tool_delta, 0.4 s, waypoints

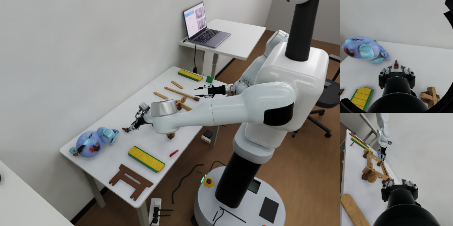R 174 833 1126, -99 10 -1, -8 -75 65, 40. L -246 917 884, -65 71 29, 41 0 91, 42. Camera 962, 0 67 74, 100 0 0

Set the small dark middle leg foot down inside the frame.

R475499491498463536501 L499500500500500500501
